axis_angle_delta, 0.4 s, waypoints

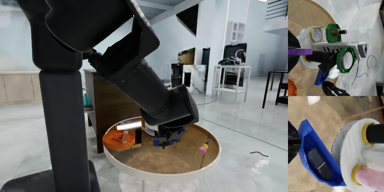R 338 -219 47, 26 62 -74, 93 -37 1, 9. L 289 152 282, 53 -66 -54, -78 -63 0, 10. Camera -2 -698 377, 44 87 -21, 89 -45 1

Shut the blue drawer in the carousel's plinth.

right position: -2.1 3.9 -0.1; rotation: 0.02 0.02 -1.00 15.4; gripper: 0.0
left position: 0.0 0.0 0.0; gripper: 0.0
